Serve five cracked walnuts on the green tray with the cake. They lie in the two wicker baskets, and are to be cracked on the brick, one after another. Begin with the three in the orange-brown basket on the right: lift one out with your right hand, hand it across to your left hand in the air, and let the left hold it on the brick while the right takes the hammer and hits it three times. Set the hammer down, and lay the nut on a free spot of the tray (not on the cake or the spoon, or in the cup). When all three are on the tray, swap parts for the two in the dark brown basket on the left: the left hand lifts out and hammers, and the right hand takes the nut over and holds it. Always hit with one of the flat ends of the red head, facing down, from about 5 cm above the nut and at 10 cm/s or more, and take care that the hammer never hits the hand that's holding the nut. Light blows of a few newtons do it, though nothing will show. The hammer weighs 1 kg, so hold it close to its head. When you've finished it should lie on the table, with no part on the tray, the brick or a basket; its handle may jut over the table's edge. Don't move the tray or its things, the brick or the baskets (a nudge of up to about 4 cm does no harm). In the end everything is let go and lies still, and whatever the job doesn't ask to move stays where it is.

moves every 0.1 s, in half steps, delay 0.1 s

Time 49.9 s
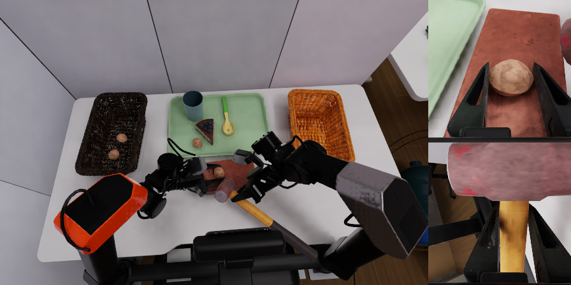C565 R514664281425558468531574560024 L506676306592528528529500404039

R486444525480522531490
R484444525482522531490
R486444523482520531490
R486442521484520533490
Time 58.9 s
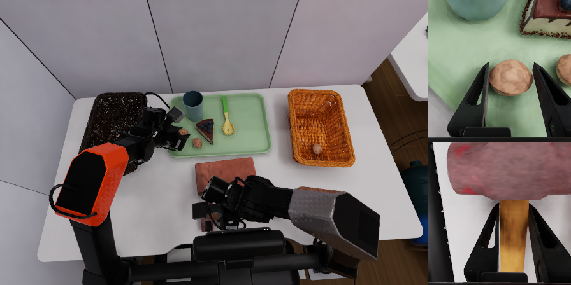C565 R504686272466594497491500600024 L472686347550568553574499432039

R510522497501498490531 L497498508
R512516495499500492531 L497492508
R517516493497500490525 L497492508504498500514
R531532488493500481506 L497494508504498500512
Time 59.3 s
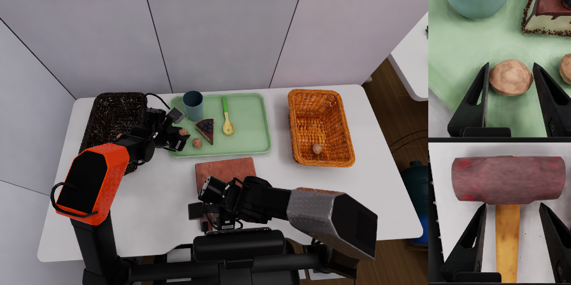C565 R500684274462592500490496599050 L472687347550568553574499432039

R533536486494500479500 L500492506504498498510
R533538486494500479500 L500490506
R525530490495500486500 L500488506
R516520495497500492500 L499488508
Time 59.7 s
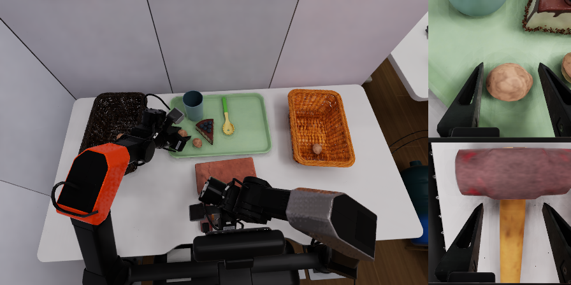C565 R502686273466594498490498599053 L472687347550568554574499433050

R508510499 L500490506
R504504500 L500494504
L500494502
L500496502
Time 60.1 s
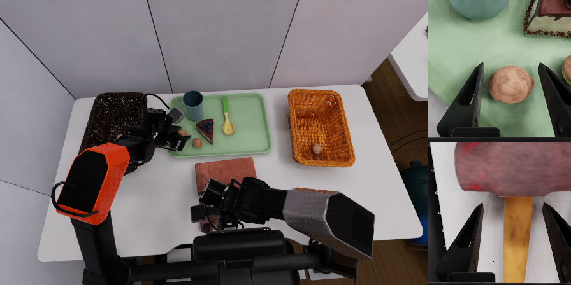C565 R504688272468595497489499599053 L472687348550567554574500433050

hold
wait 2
R502468502500510500500 L500490498
R504438504500518500500 L498482498500502500500
R498436506502516502500 L498482498
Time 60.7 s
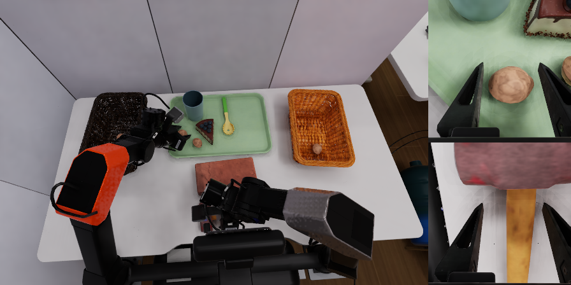C565 R505687272471596497494501600053 L472686348550567555574500433050

R503430510504520504500 L498478500502502498500
R513428511504528502500 L498476496502504496500
R513432513504524504500 L498476498
R521432520504528506500 L498468496502504498500
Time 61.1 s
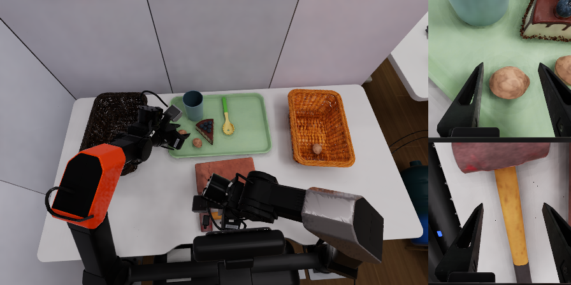C565 R507675274472596503510500600053 L472682347552566555573499432050

R532436526504536502500 L500460494504506496500
R542440533504540502500 L499452492504506494500
R544448533504540504500 L499450492504506494500
R551460536504542502500 L501450490504508496510
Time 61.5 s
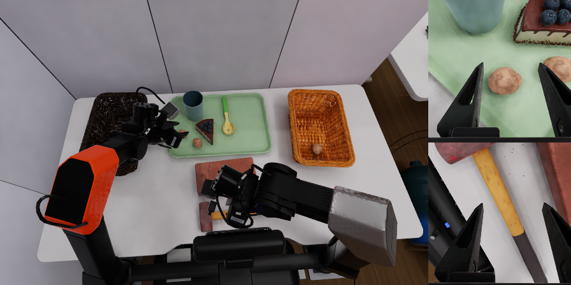C565 R513665278473596511534498594053 L472675346556564553570498429050

R553468538504542502500 L501452488504508496510
R555476540504540502500 L503452486504508494506
R559482541504540502500 L503454484506506494500
R563488539502540502500 L505454482506508494500
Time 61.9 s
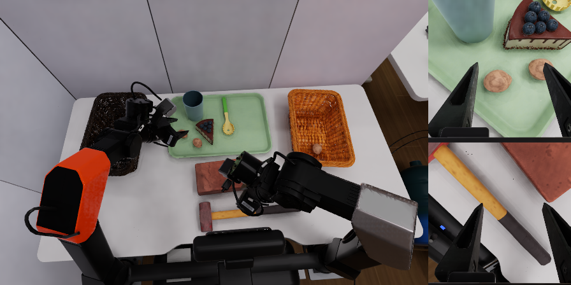C565 R523660286478595520559497580053 L472667343560561552567497425059

R565490539504542502500 L510456479504510494500
R565492541504542500500 L512460477504508494500
R563492541504540500500 L514462475507508492500
R563494541504542500500 L518466469505510492500
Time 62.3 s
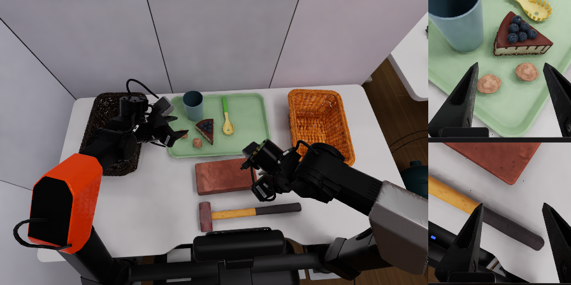C565 R536659294485595527580496560053 L473659340565557550563497422059

R565496541502542502500 L521472465504512494500
R565496541502542502500 L527476464505512492500
R565496541504542500500 L531480462505512492500
R563496541504540500500 L533484460505512492500
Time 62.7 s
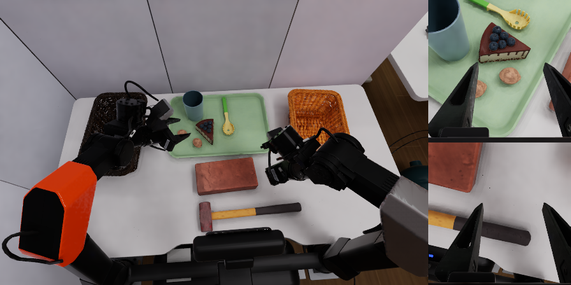C565 R548659302493595531594495535053 L477654334571552548557497418059

R563498541502542500500 L533486460505512492500
R565498543502542500500 L535488462505512492500
R563500543502542500500 L535490464505512492500
R563500543504542500500 L537490465504512494500
